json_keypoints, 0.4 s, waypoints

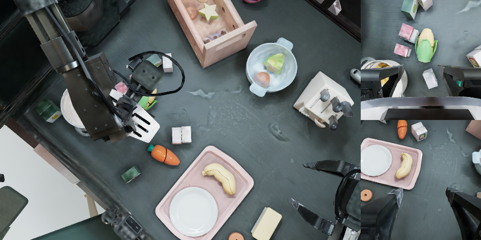R -4 -175 189, -18 69 -70, 97 26 1, 62. L -108 183 79, 22 19 -96, 12 -98 -16, 62. Camera -107 17 731, 9 9 -99, 66 -75 -1
{"right": {"points": [17.6, -257.5, 273.0, -43.6, -185.2, 188.5, 36.1, -164.0, 189.2]}, "left": {"points": [-135.1, 160.3, 193.5, -103.3, 142.5, 72.1, -113.2, 222.6, 85.3]}}

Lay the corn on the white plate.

{"right": {"points": [17.3, -257.6, 272.8, -43.9, -185.1, 188.5, 36.2, -164.1, 189.1]}, "left": {"points": [-129.3, 152.1, 185.8, -95.9, 133.4, 64.8, -106.9, 214.5, 77.6]}}
